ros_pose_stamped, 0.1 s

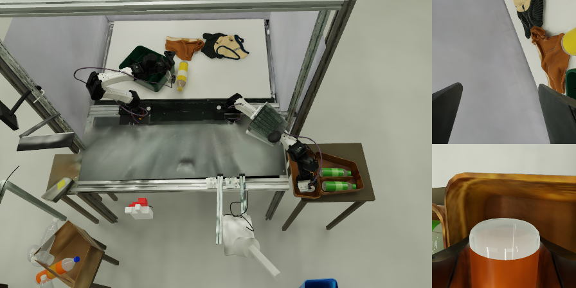R -549 -703 40, -66 -27 -70, 2 93 -37, 57. L 197 47 240, 53 -78 -33, -10 33 -94, 91. Camera -1146 -220 1722, 46 1 -89, -1 -100 -2
right_pose: {position: {x: -0.5491, y: -0.7034, z: 0.0399}, orientation: {x: -0.074, y: -0.919, z: 0.176, w: 0.345}}
right_gripper: {position: 0.0567}
left_pose: {position: {x: 0.1966, y: 0.0467, z: 0.2401}, orientation: {x: -0.199, y: 0.791, z: -0.542, w: 0.201}}
left_gripper: {position: 0.0907}

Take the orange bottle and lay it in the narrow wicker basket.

right_pose: {position: {x: -0.5427, y: -0.7023, z: 0.0410}, orientation: {x: -0.066, y: -0.924, z: 0.163, w: 0.340}}
right_gripper: {position: 0.0459}
left_pose: {position: {x: 0.1966, y: 0.0466, z: 0.2403}, orientation: {x: -0.199, y: 0.791, z: -0.542, w: 0.202}}
left_gripper: {position: 0.0912}
